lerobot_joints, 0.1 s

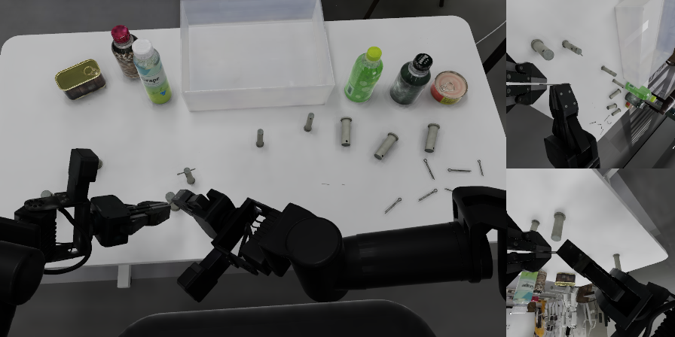R joints -56 -27 106 -109 25 36 5, 374 142 122, 48 73 -49, 35 35 87, 3. L joints 13 31 3 -120 27 59 -46, 353 180 114, 32 -77 -55, -62 -61 49, 3. Camera 143 11 846, 38 0 -93, 1 -100 0
{"right_j1.pos": -56.4, "right_j2.pos": -26.7, "right_j3.pos": 105.8, "right_j4.pos": -108.7, "right_j5.pos": 24.7, "right_j6.pos": 36.5, "right_j7.pos": 4.9, "right_grip.pos": 3, "left_j1.pos": 12.6, "left_j2.pos": 31.0, "left_j3.pos": 3.0, "left_j4.pos": -119.5, "left_j5.pos": 27.4, "left_j6.pos": 58.9, "left_j7.pos": -45.9, "left_grip.pos": 3}

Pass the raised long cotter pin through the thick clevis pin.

{"right_j1.pos": -56.4, "right_j2.pos": -26.7, "right_j3.pos": 105.8, "right_j4.pos": -108.7, "right_j5.pos": 24.7, "right_j6.pos": 36.5, "right_j7.pos": 4.9, "right_grip.pos": 21, "left_j1.pos": 12.5, "left_j2.pos": 30.9, "left_j3.pos": 2.8, "left_j4.pos": -119.6, "left_j5.pos": 27.4, "left_j6.pos": 58.9, "left_j7.pos": -46.0, "left_grip.pos": 0}
